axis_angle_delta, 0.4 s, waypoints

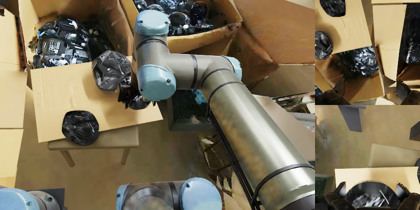R 310 -92 337, -14 -3 -99, -15 99 0, 86. L 377 267 621, 47 -2 -88, 3 100 -1, 87. Camera -26 11 1000, 44 -21 -87, -8 -98 20

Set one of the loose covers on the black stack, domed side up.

right position: 5.8 4.9 1.6; rotation: 0.02 0.01 -1.00 3.3; gripper: 7.6
